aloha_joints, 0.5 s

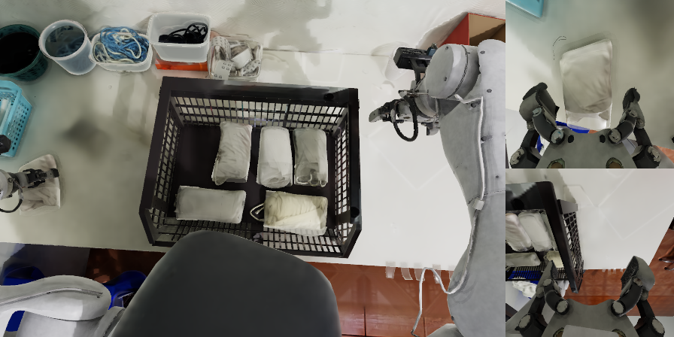R joints -127 78 115 -58 63 3 73, 559 -230 277, 17 4 -98, 20 -98 0, 120. L joints 70 35 -21 -106 -42 2 -16, 209 642 59, 29 20 -94, 58 -82 1, 120. Camera 170 -13 923, 28 9 -96, 30 -95 0
[1.229, 0.603, -0.367, -1.854, -0.738, 0.029, -0.283, 1.00, -2.213, 1.354, 2.004, -1.011, 1.097, 0.058, 1.277, 1.00]

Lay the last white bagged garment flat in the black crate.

[1.252, 0.529, -0.358, -1.823, -0.721, 0.051, -0.243, 0.55, -2.213, 1.354, 2.004, -1.011, 1.097, 0.058, 1.277, 1.00]
